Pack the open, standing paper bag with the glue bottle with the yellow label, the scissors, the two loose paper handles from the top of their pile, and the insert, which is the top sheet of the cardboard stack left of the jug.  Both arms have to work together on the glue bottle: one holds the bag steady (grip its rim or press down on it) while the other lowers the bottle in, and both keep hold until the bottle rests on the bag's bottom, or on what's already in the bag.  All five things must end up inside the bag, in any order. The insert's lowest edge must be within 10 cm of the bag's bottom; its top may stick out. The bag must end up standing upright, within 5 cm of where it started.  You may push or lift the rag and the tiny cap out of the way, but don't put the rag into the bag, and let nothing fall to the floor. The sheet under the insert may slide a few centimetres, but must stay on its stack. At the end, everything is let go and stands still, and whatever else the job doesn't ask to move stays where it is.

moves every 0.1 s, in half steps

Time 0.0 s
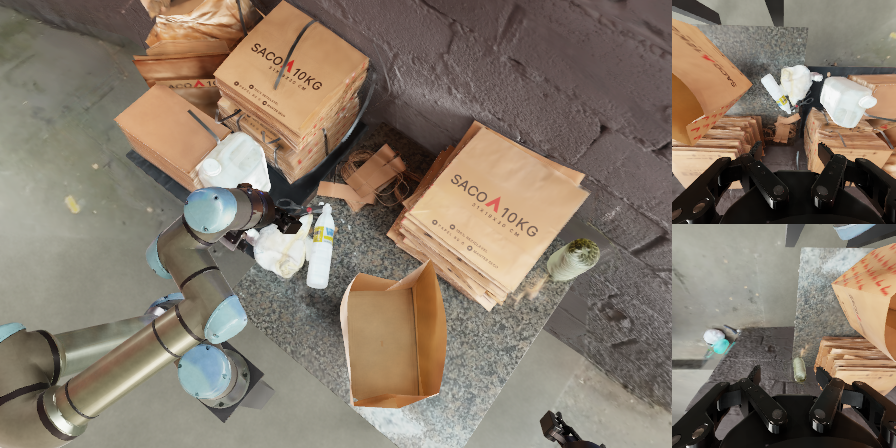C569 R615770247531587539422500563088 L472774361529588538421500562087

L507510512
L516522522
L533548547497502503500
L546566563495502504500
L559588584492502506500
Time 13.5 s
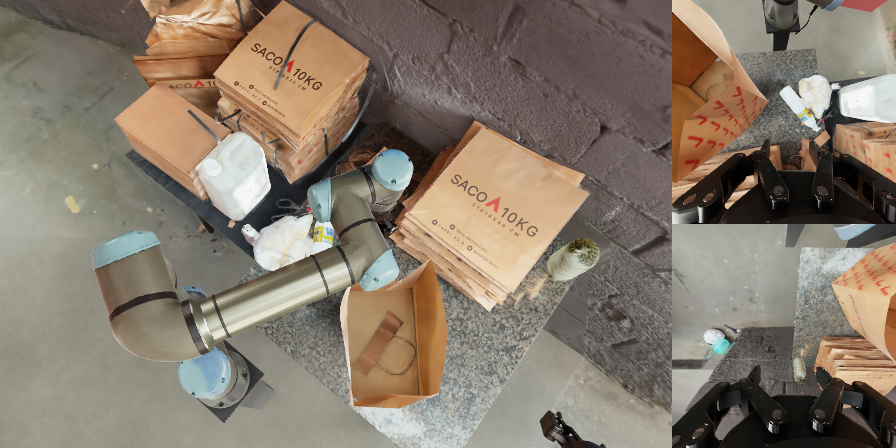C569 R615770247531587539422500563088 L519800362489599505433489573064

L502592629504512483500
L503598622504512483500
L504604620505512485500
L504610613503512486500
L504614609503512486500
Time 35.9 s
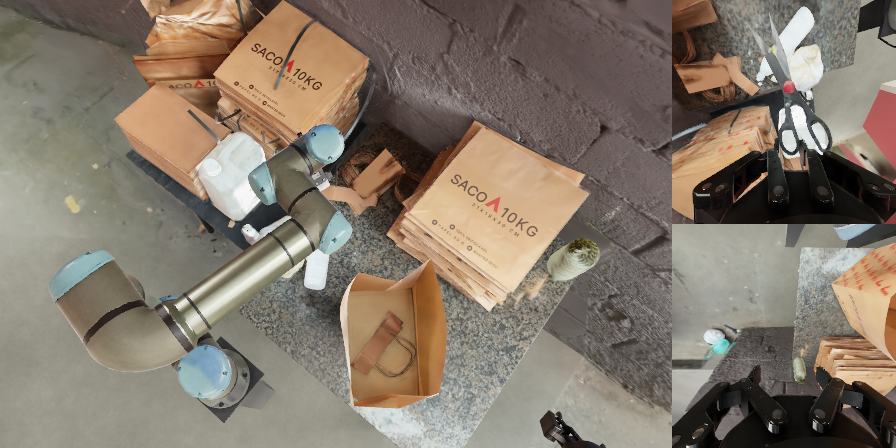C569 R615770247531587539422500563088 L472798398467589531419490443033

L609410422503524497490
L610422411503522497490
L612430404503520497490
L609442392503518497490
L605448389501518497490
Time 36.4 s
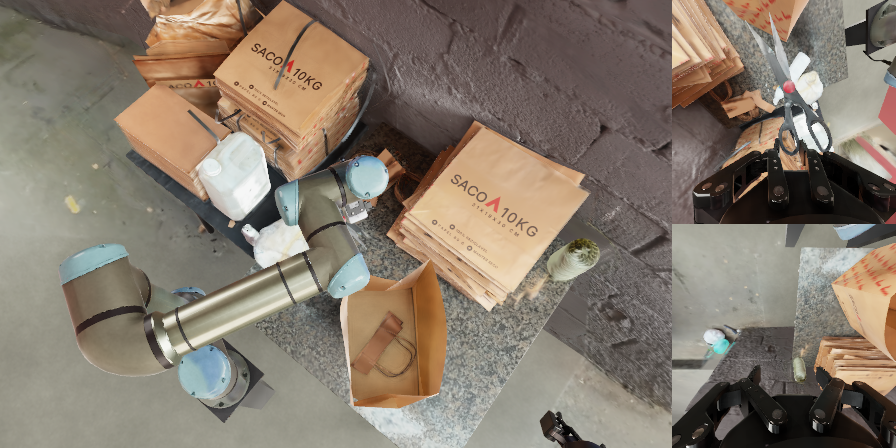C569 R615770247531587539422500563088 L497781377475589538410493457033

L602458380501516497490
L597466375501516497490
L589480365501514497490
L585486361501512497490
L575502356502510499490
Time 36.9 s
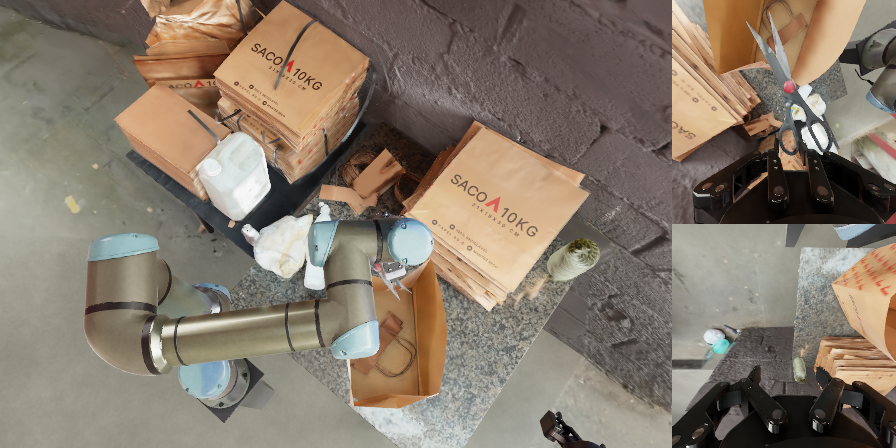C569 R615770247531587539422500563088 L516775350481589541406495467033

L569514354502510499490
L552544359500508500490
L542568366500508500490
L525604399
L516622428500504500490
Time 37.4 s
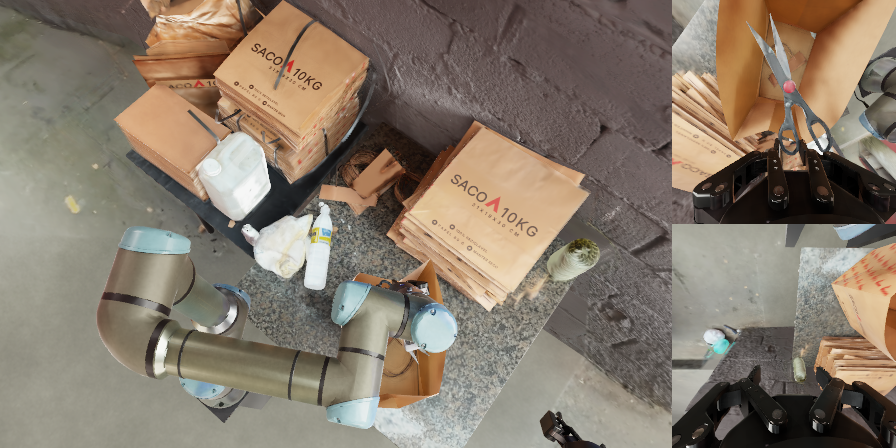C569 R615770247531587539422500563088 L528786319485589543404496473033

L502636469501502502490
L500640485503502503490
L497642497504500505490
L499644498505498507490
L497644499505498507490
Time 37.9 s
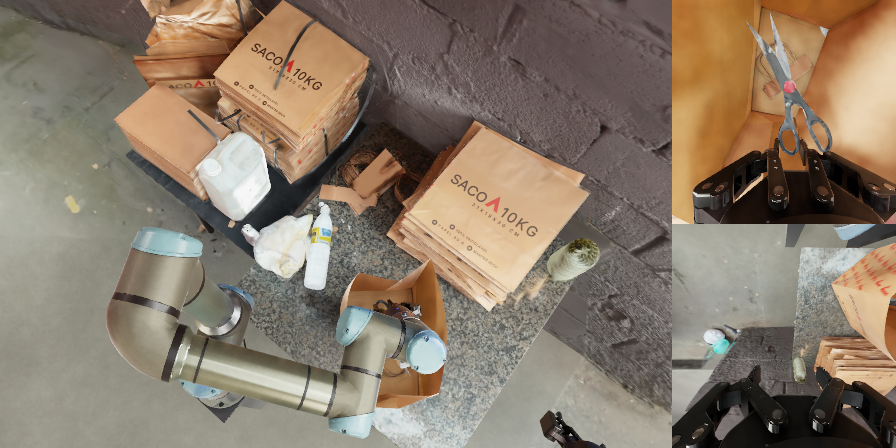C569 R615770247531587539422500563088 L529821315482588545404494473033

L499644498507500506490
L497630499504500505490
L497618499504500505490
L497590499
L497572499503500503490
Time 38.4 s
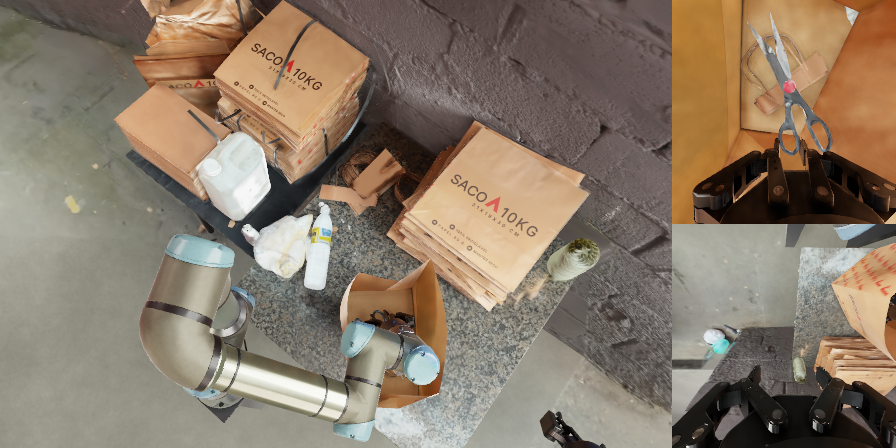C569 R615770247531587539422500563088 L528847315480586547404493473033

L498552501
L498550501502500504490
L498530501
L497514499
hold
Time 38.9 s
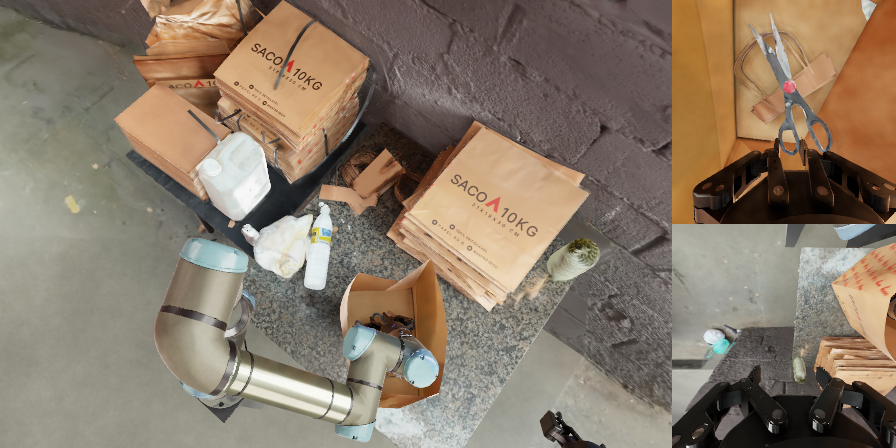C569 R615770247531587539422500563088 L528854314479585548404491473033

hold
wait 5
L500502500500500500514
L500502500500500500514
L500500500500500500514
L500500500500500500507
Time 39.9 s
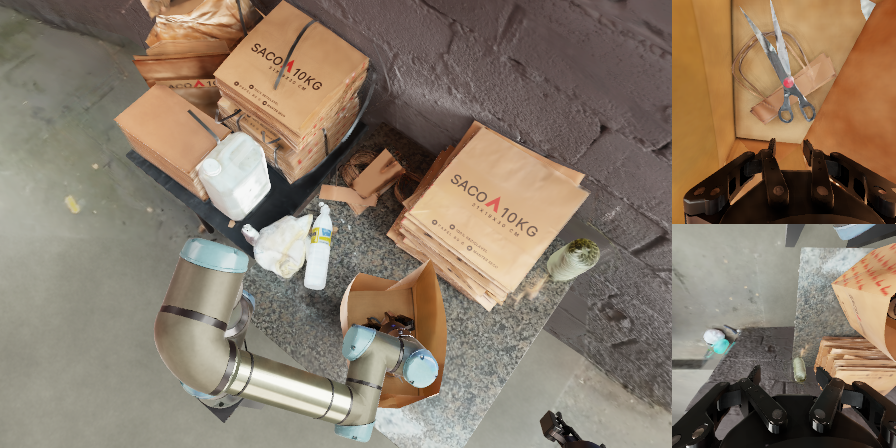C569 R615770247531587539422500563088 L528854314479585548404491473047

hold
hold
hold
hold
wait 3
L501480502
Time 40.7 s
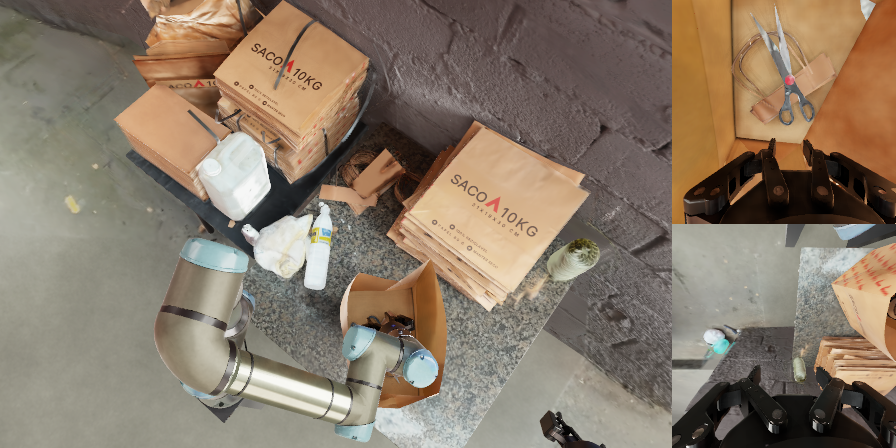C569 R615770247531587539422500563088 L528854314478585548404491473047

L501460502
L503418501498500496500
L503392501496500495500
L503358501495500493500
L502344504493500494500
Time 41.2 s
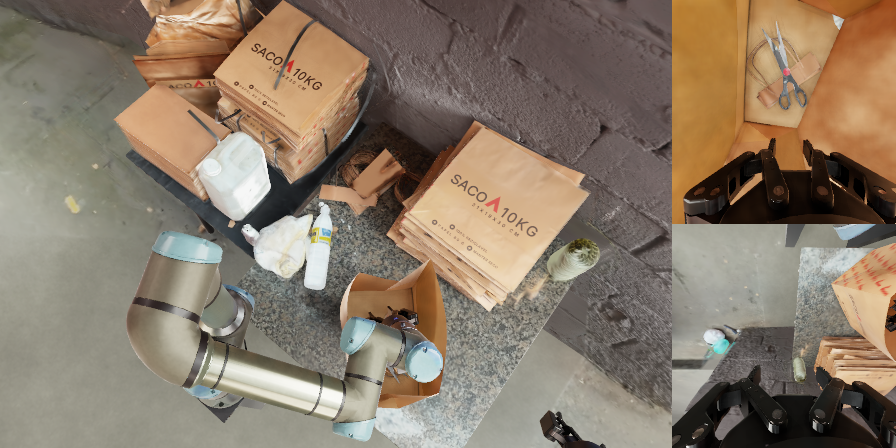C569 R615770247531587539422500563088 L528832315481587546404493473047

L502332504495502493500
L500332504493502494500
L481338501493504494500
L461342501490504496500
L433370515486506497500
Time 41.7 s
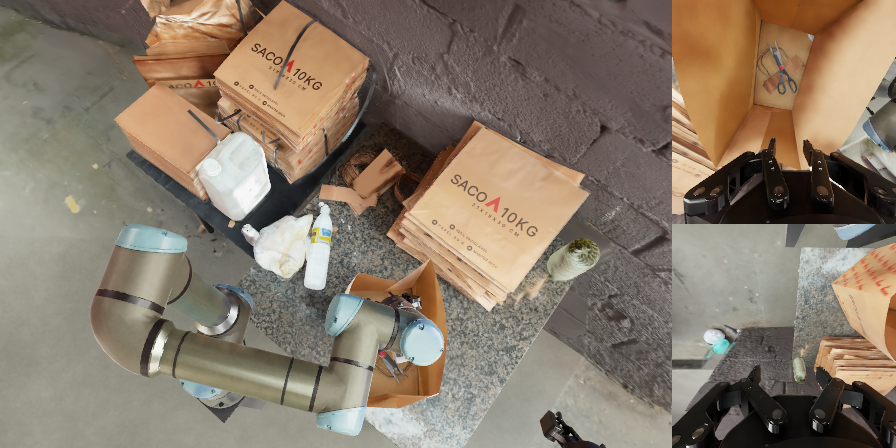C569 R615770247531587539422500563088 L524795315485590541403495476047

L417394530484508498500
R483498505 L406448565481510497507
R468496511498498501500 L408480586479512496507
R428496524497492503495 L419534612474514496511
R402496530495486504495 L431560620471514497505
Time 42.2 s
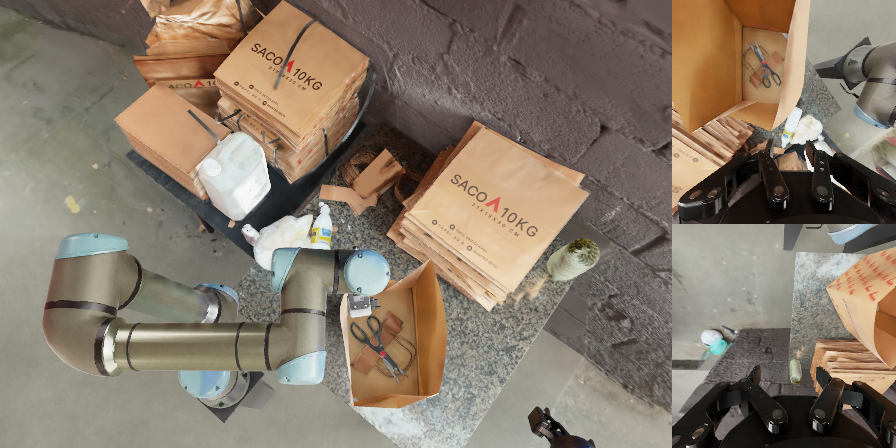C569 R607770249529587539420500560086 L505789332491596526401495485056

R372498536493480505478 L446588624469516498510
R361504536492476506483 L456598622467516499506
R354518539490472506467 L466612616467518499510
R356526540490470506482 L471618612466518501505
R364550543489470505475 L478624602468518502508
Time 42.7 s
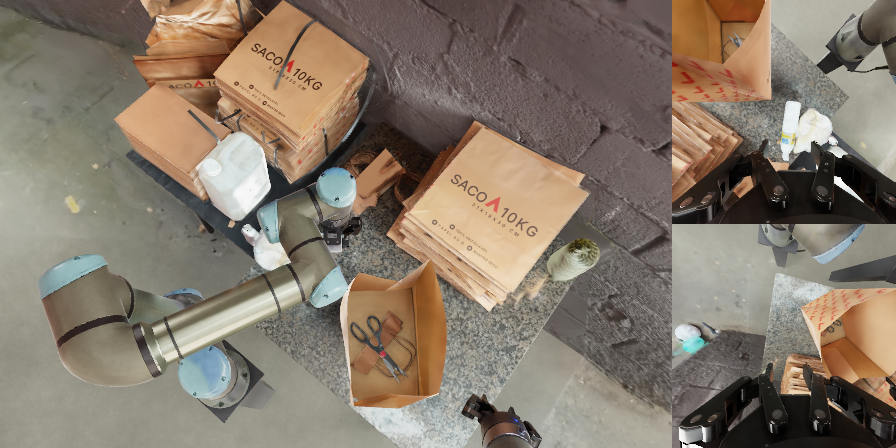C569 R575773258517591537410500543050 L496813359493600501400493501069

R373562544489470505489 L480630597468516502500
R402584545489476505491 L484636587472514501500
R427590543491482504500 L485642580473512503500
R464580534494490502500 L489640557479510502500
R484558524498494501500 L489638541482510503500
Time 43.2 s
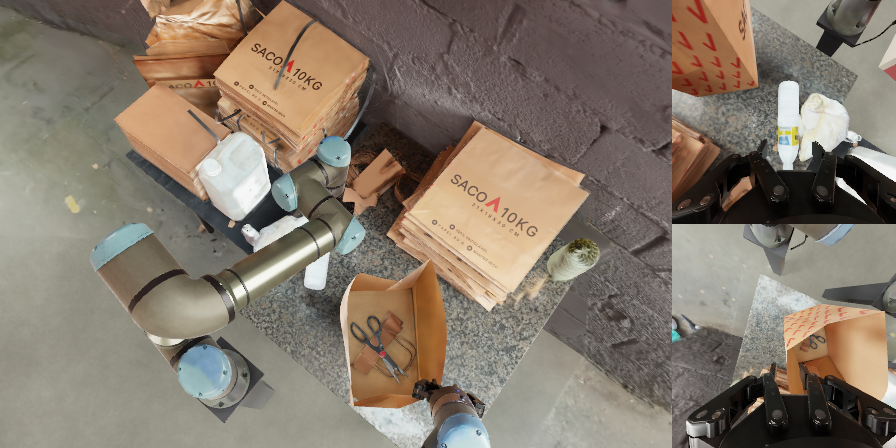C569 R557791267509594533404500528040 L493845377491598481401493512072

R498528512 L490606517489506500500
R497512503 L492578508492504501500
L496534500
L498516501
hold
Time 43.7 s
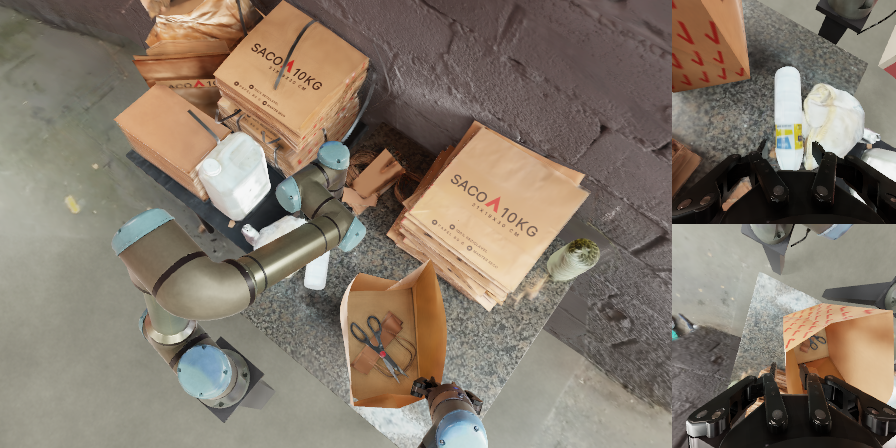C569 R557793268509594533404499528040 L492857378490597477401493515072

hold
R502514504 L496518495
R504526509 L494536492
R505546517 L494560485
R507556521 L493570483
R505554517 L494560485500498500500
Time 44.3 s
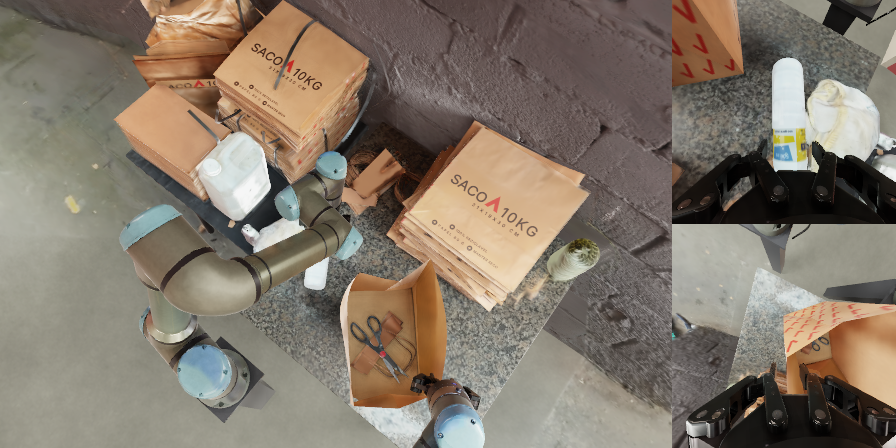C569 R557800271509594533404499528040 L491866376490597477401493515072

R504540514 L495544489
R500520506 L500522494
R500508504 L500510496
R500500500500500500460 L502500499500500500460
R500500500500500500460 L500500500500500500460
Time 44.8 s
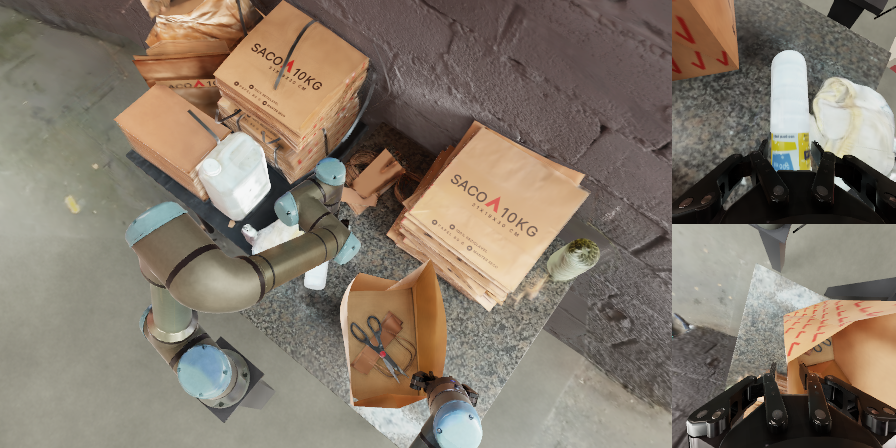C569 R558805272509594533404499528032 L490872375490597477401493514065

R500500500500500500461 L500500500500500500460
R500500500500500500477 L500500500500500500460
R500500500500500500493 L500500500500500500460
R500500500500500500495 L500500500500500500460
R500500500500500500495
R500500500500500500495
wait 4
L502484499
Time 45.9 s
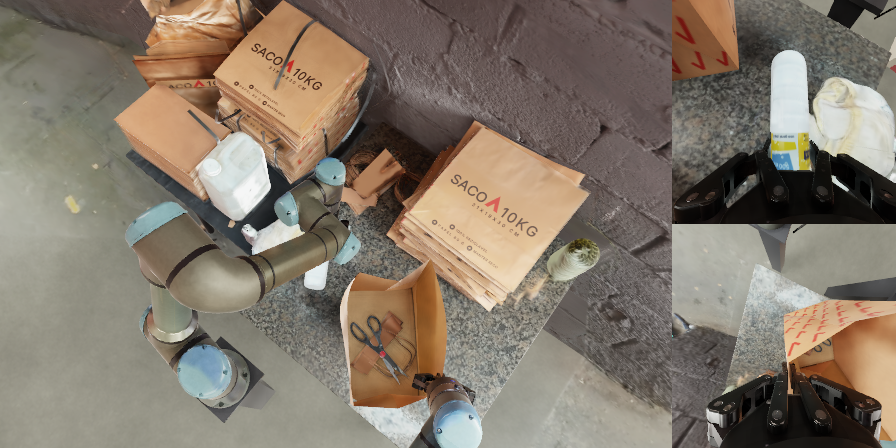C569 R558805272509594533404499528006 L490872375490597477401493514059

L504470498
L509440501
L513420501
L515406500
L514406498
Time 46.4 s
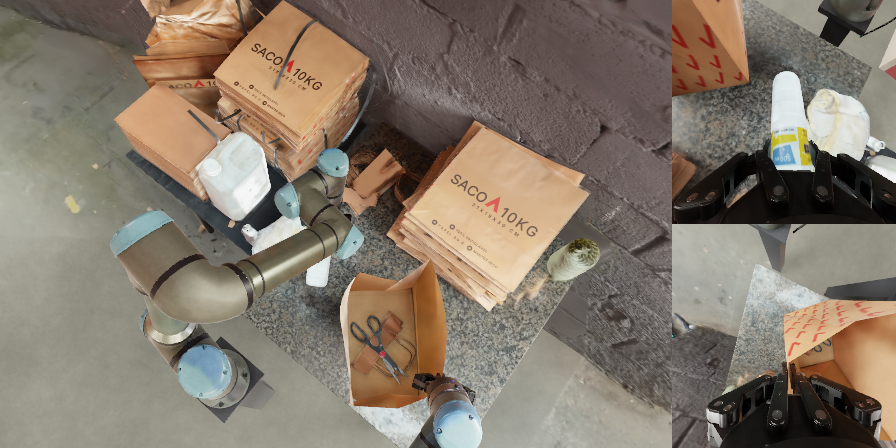C569 R558805272509594533404499528006 L492857374490597477401493514060

L511426500
L509442501
L505472502
L505484502
L503496501
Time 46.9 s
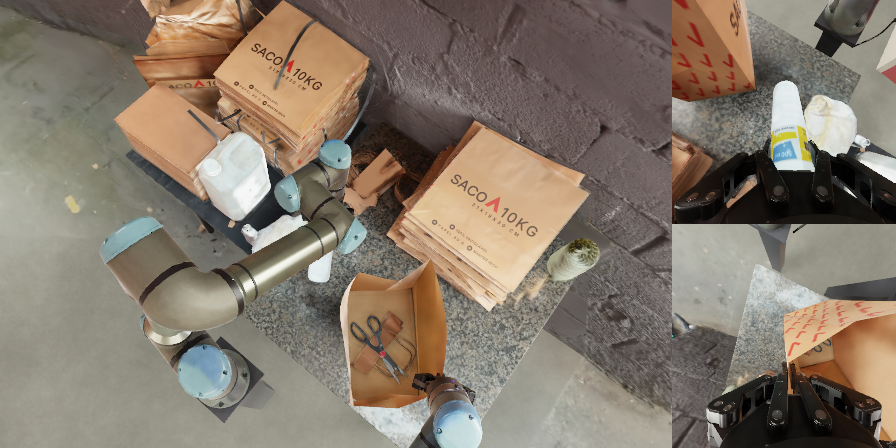C569 R558805272509594533404499528006 L493849374490597477401493514059

L503496501
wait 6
L500480500500492500490
L500462500500486500490
L500416500499470498490
L499386498499458498490
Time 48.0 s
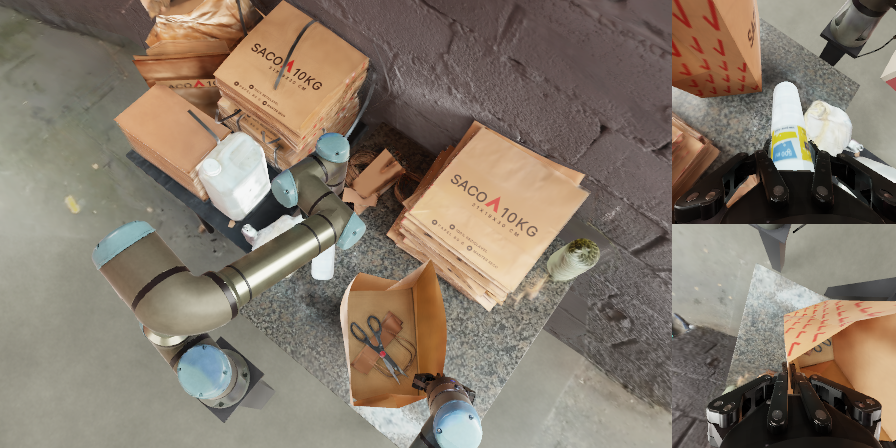C569 R558805272509594533404499528006 L493838374493597476400494502059

L500352496499440498490
L500346494499434498490
L502342488500424496490
L502346484500420496490
L506358467500416496490
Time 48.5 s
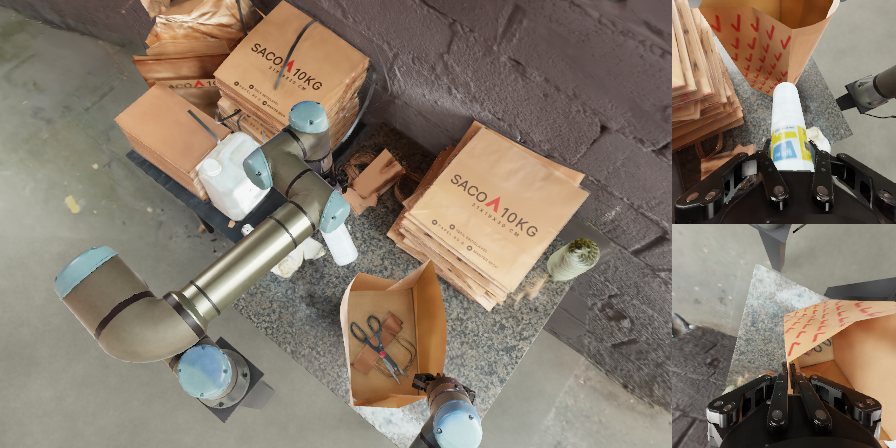C569 R558805272509594533404499528006 L494803371510597476415496448059

L509368455500416496490
L522394428503416497490
L532410411503416497490
L544434393503416497490
L550444386503416497490
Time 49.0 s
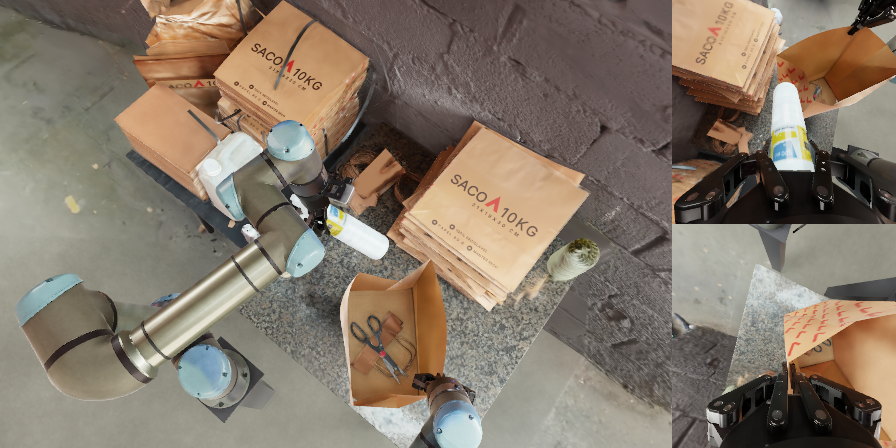C569 R558805272509594533404499528006 L500781353525596491466499406059

L557454381503416497490
L560456378503416497490
L564460374504418498490
L568462372504420498490
L545476416502450499490
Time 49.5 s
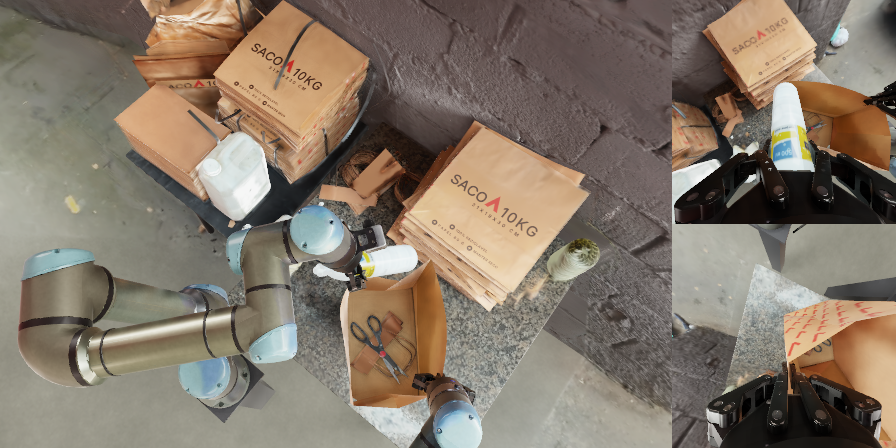C569 R558805272509594533404499528006 L514771325526596510529502404059

L548478413502452499490
L556482401503448501490
L573500374504442500490
L564526393504452500490
L543570426503464501490
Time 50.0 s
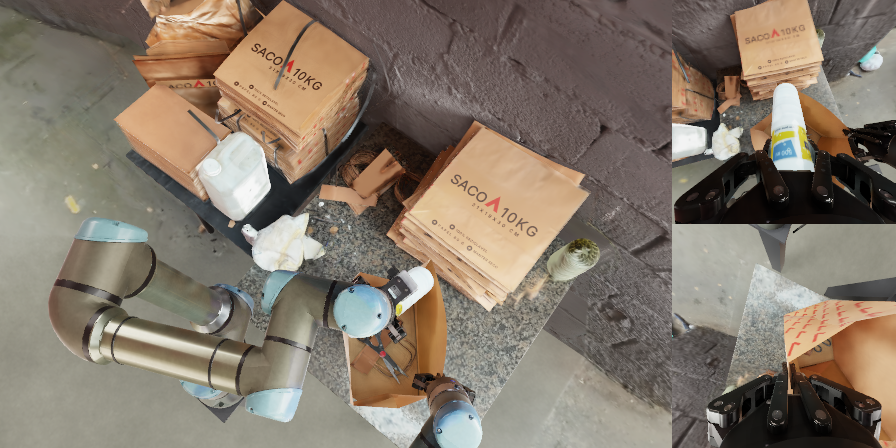C569 R558805272509594533404499528006 L527772302520596521563504422059

L527598450501470502490
L509626481500480504490
L504636490499488507490
L498644501500494511490
L496644502498496512490
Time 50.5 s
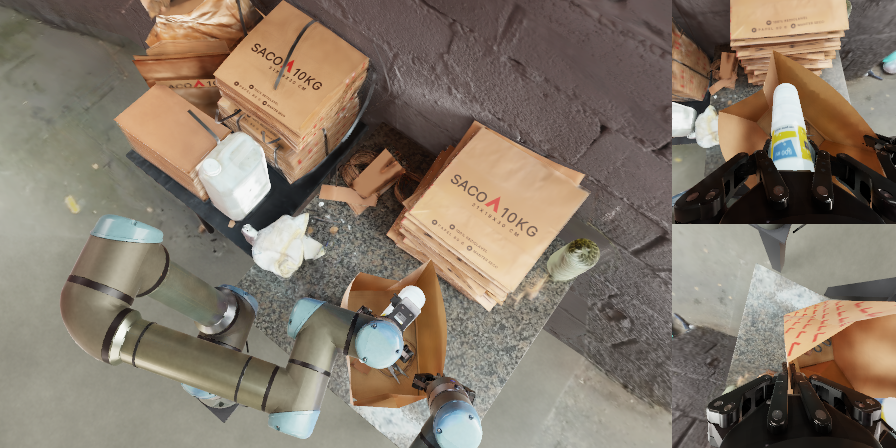C569 R558805272509594533404499528006 L529800297513597523572507431059

L497642503498496512490
L496642502498496512490
L494644502498498512490
L494644502498498512490
L495632504498498512490
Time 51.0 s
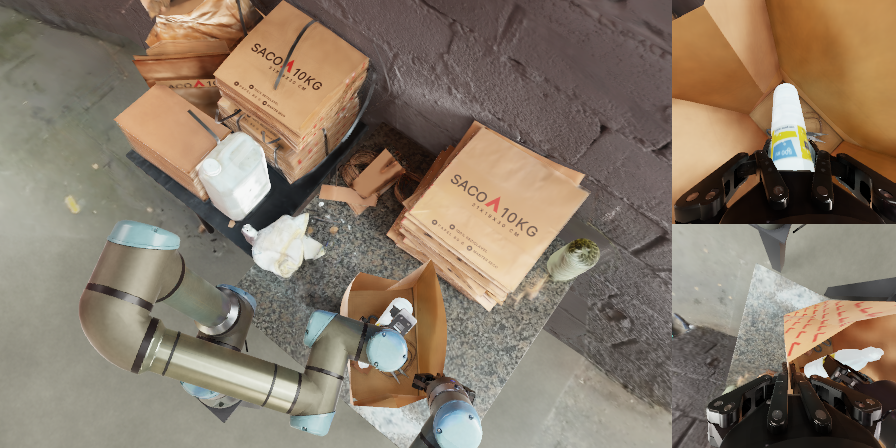C569 R558805272509594533404499528006 L528832297504598521573512433059

L495620504500496511490
L495588504499498507490
L496566502
L499544503499500503490
L497544503500498504490
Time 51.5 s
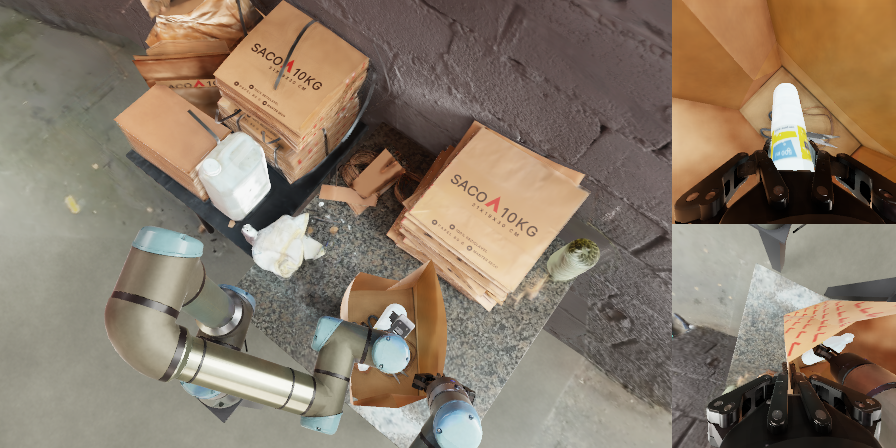C569 R558805272509594533404499528006 L527848298500598520573514433059

L497540503
L494540502500500504490
L496524502
L496512502
L499504503
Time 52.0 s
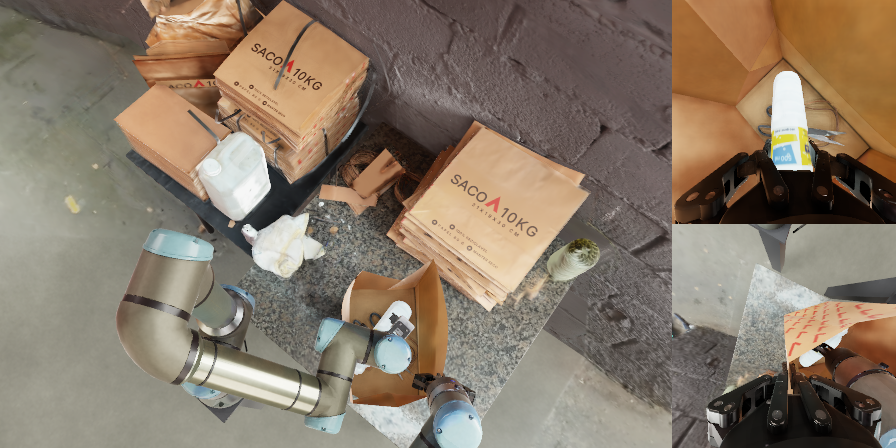C569 R558805272509594533404499528006 L527854298498598520573515434059

L499504503
L499504503
hold
hold
L498502501500500500517
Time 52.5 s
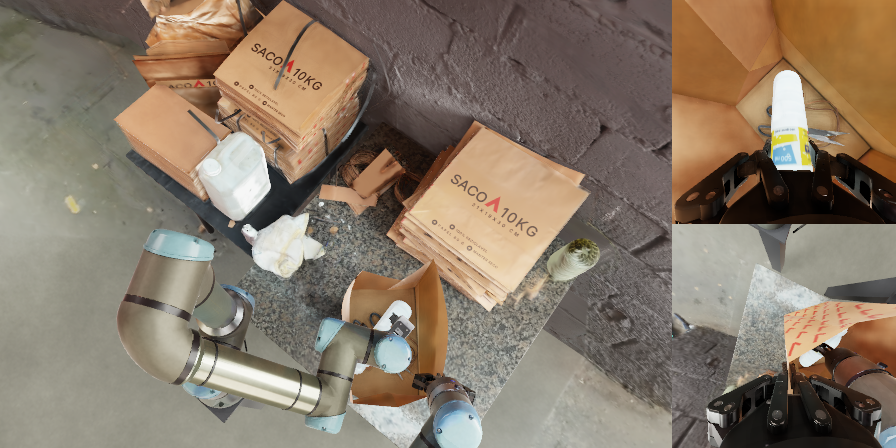C569 R558805272509594533404499528006 L527855298497598520573515434059

L498500501500500500517
L498500501500500500517
L500500500500500500511
hold
hold
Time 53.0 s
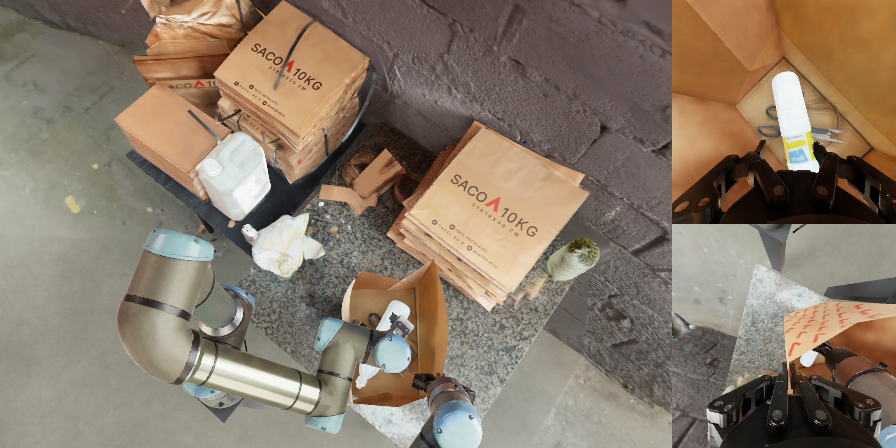C569 R558805272509594533404499528006 L527855298497598520573515434076

hold
hold
hold
hold
hold
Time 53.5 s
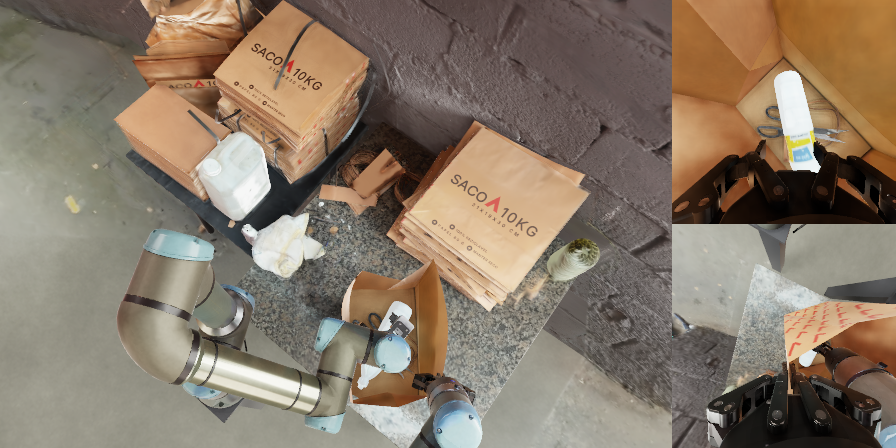C569 R558805272509594533404499528006 L527855298497598520573515434076

L502480499
L502460499501500497500
R500500500500500500535 L504420498501500493500
R500500500500500500535 L504396498502502490500
R500500500500500500535 L506360498502504488500
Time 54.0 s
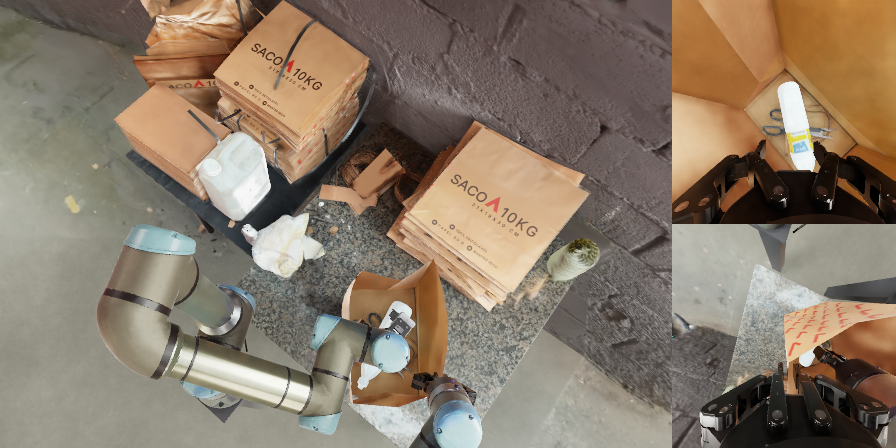C569 R558805272509594533404499528025 L527840298501598521573513433076

R500500500500500500522 L506346498504504488500
R498484496500500500509 L506334498503504486500
R498468490 L506336498503502486500
R503450481 L496340506503506492500
R507444475 L488344514503508497500
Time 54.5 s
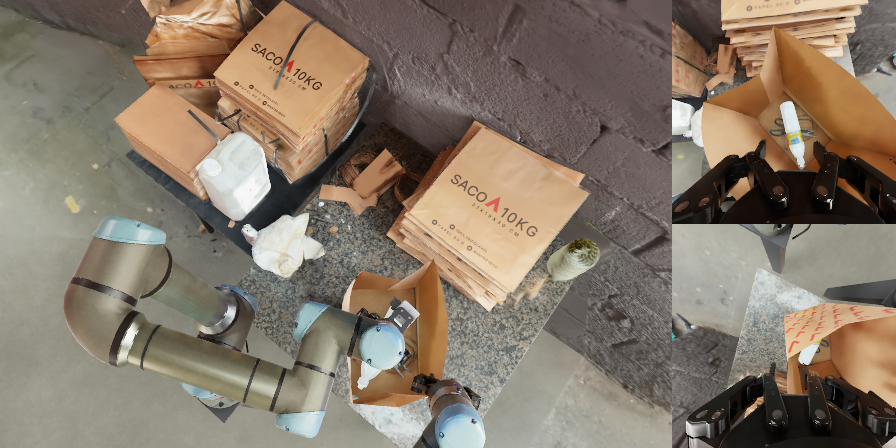C569 R558799270509594533404499528041 L528803298510597523572509431076

R533442465 L465374536503510503500
R554446458 L447402555504510505500
R588450446 L413448582506516508500
R601450441 L395472596508520510500
R614450435 L378506607510524513500
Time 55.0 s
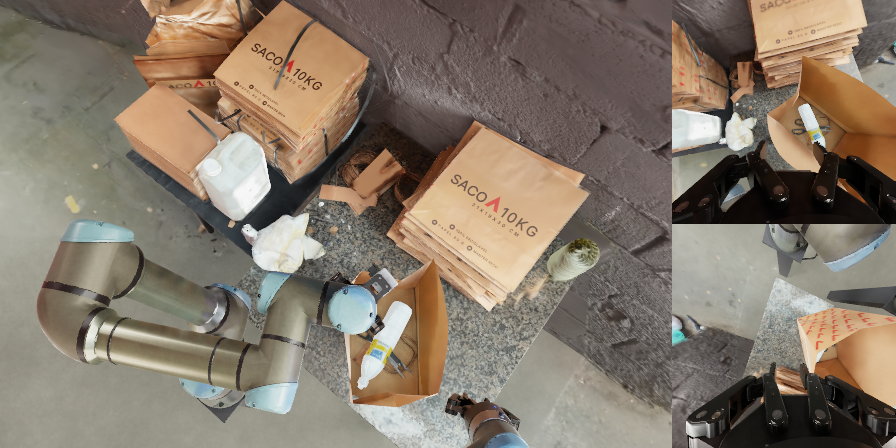C569 R574787259509594533404499528041 L511787314508596526562516423076

R614450435 L379520605512524514500
R607452440 L376534603512528514500
R602456443 L375538600514530514500
R574468459 L374542598515532515506
R554478469 L375544595517532515506
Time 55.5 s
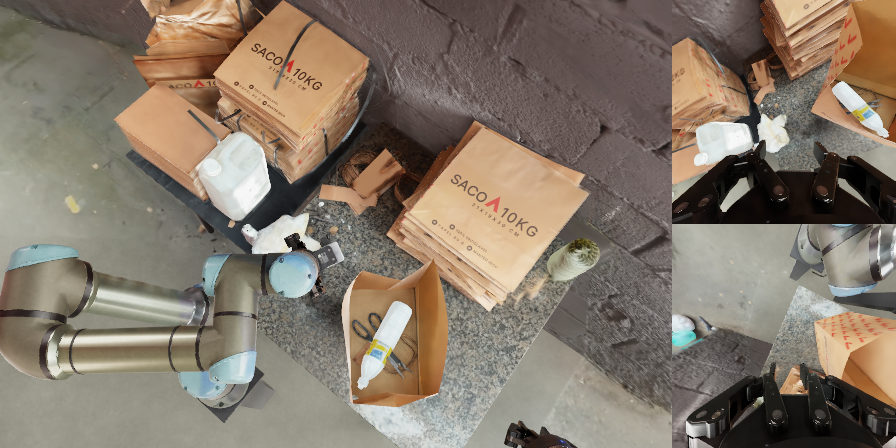C569 R596778246509594533404500528041 L483795337504593535540531414079

R523490488 L375544595519532514506
R511496495 L374546593521534513500
L373546590521534513500
L370546589520534511500
L369544585521534509500
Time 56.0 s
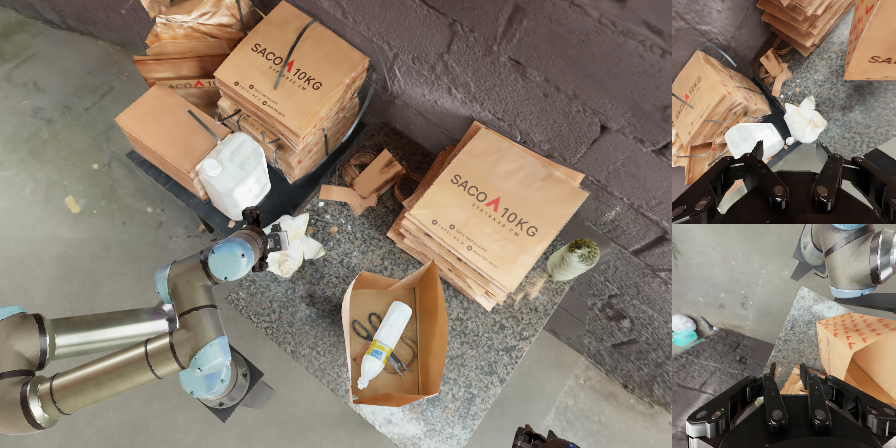C569 R598777245509594533404500528041 L457804356506588547516546412083

L366544584523536508500
L367542581523534508505
L365540582523534508505
L364538580520532507500
L361538577519530505500
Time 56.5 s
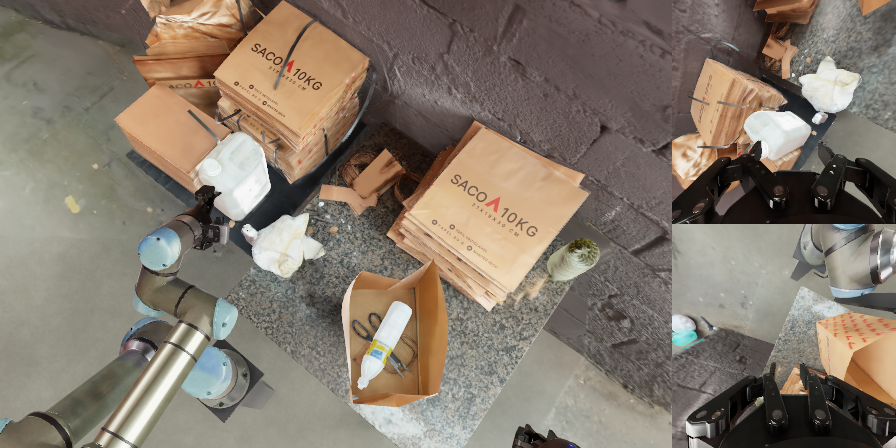C569 R598777245509594533404499528041 L423814378517578560488562423088

L361536577519528503500
L360534575518526501500
L365530582517524499500
L369532585515522500500
L399546590511518500500
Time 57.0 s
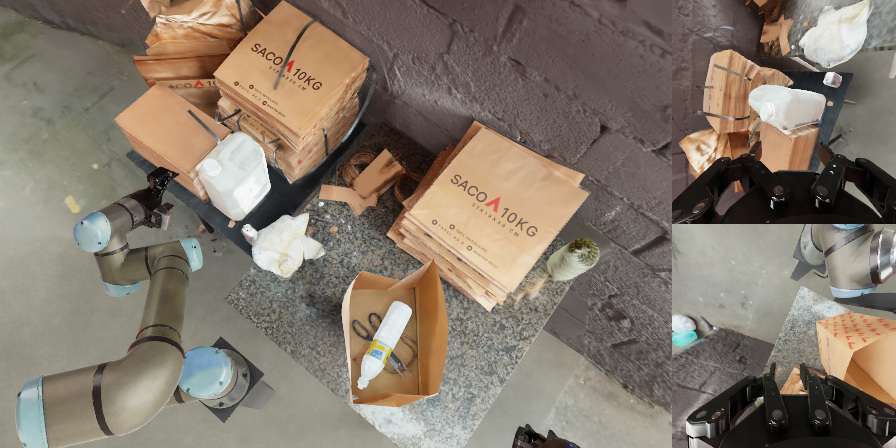C569 R598777245509594533404499528041 L393822396529570566473572436088

L427556589509514501500
L469554571506508500500
L485544554504506500500
L500524526
L500510511
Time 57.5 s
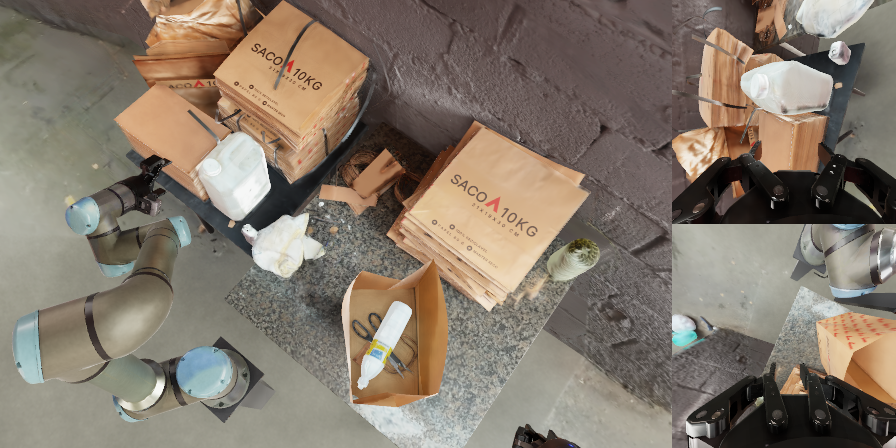C569 R598777245509594533404499528041 L386831409533567566469574440088

hold
hold
L501512513494500502500
L501524523489498505500
L498548548478496509500
L497562560470494512500
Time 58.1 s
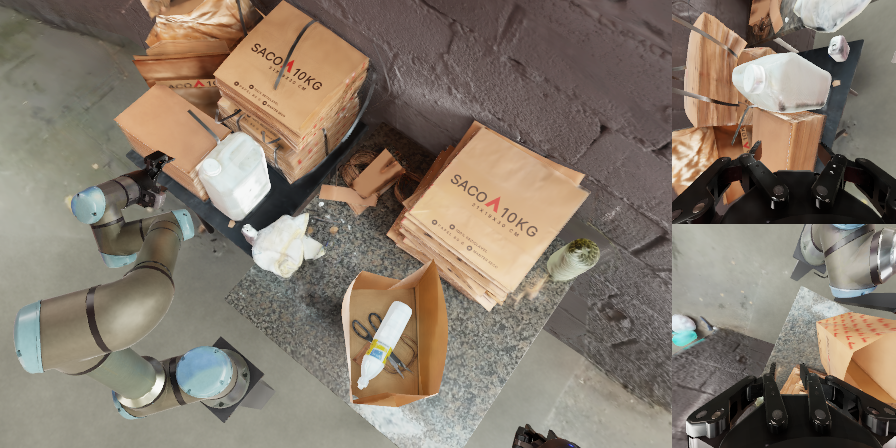C569 R598777245509594533404499528041 L386837414529574560468567433088

L497572571466494516500
L496572569468494516500
L498558557473496513500
L497544545480498508500
L500522520489498505500
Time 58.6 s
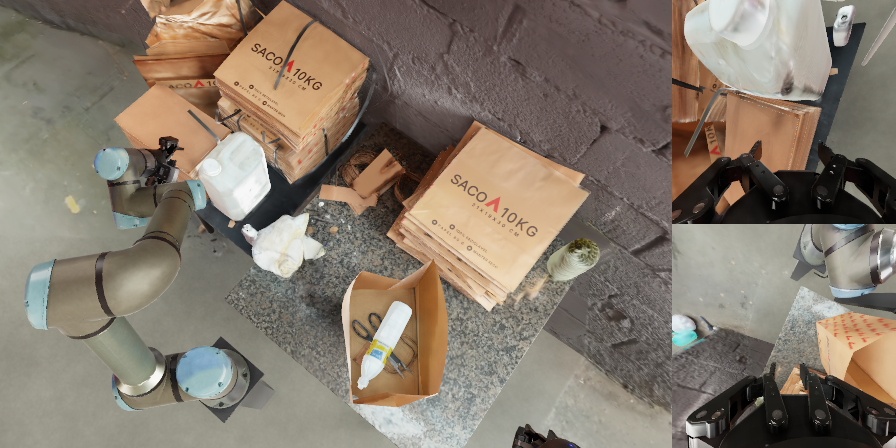C569 R598777245509594533404499528041 L385850427519588544464548420088

L499510509
hold
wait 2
L505510507
L508518514
L505522511
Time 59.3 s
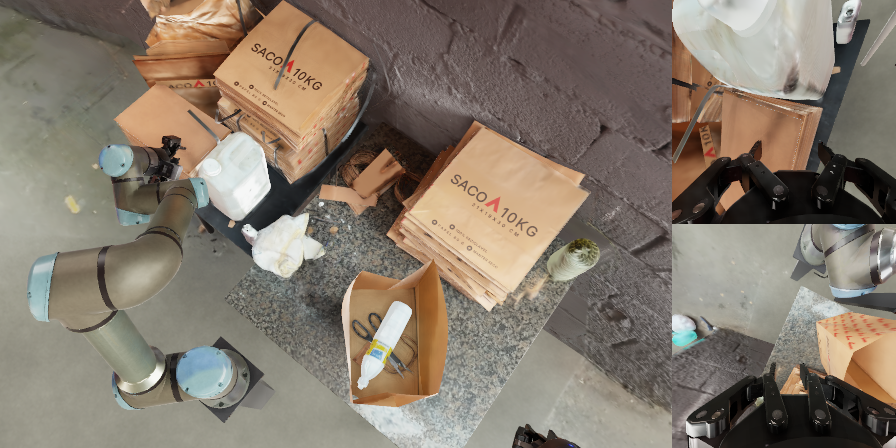C569 R598777245509594533404499528041 L386852429519588543464547419088

L498516501
L494510490
L489508483
L489506483
L487502484
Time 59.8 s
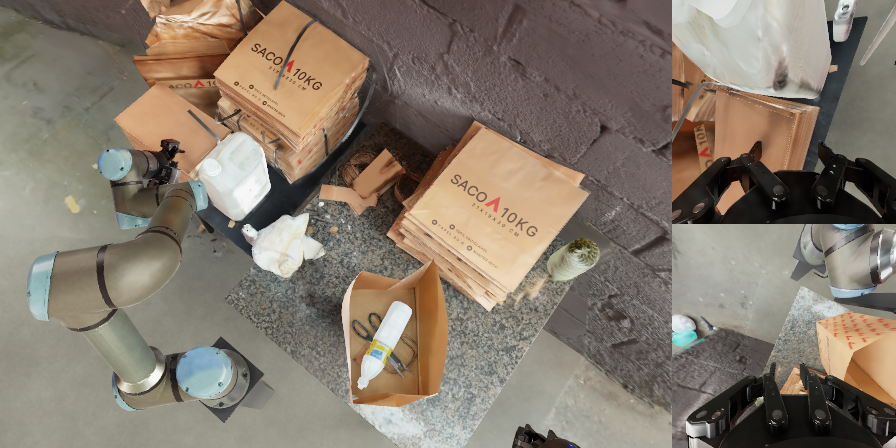C569 R598777245509594533404499528041 L384854427519588543464547419088

L489502483
L488500481
L488500481
L489500483
L487500484
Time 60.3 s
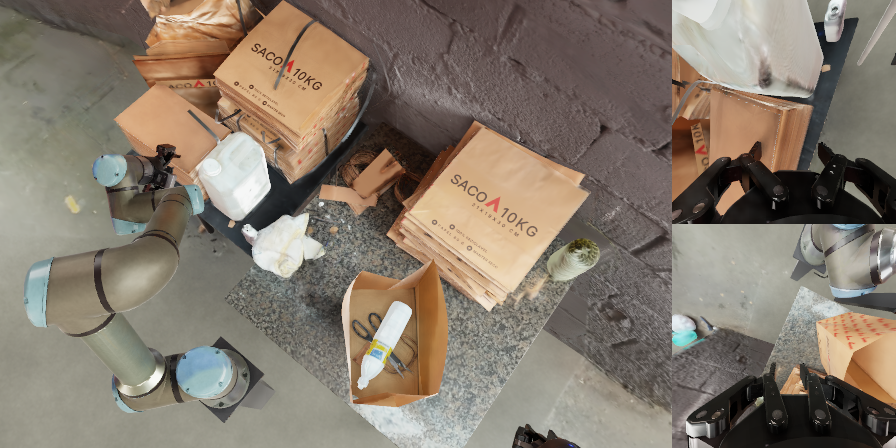C569 R598777245509594533404499528041 L382855423519588543464547419088

L489500483
L491500489
L498500494
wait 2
L506494508
L511488515
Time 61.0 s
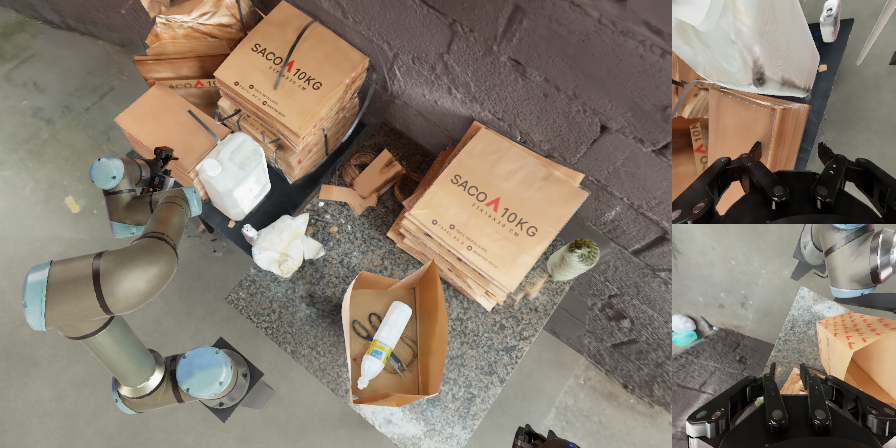C569 R598777245509594533404499528041 L380855421519588543464547419088

L525490535
L532496545
L530506540
L516508524
L501510502
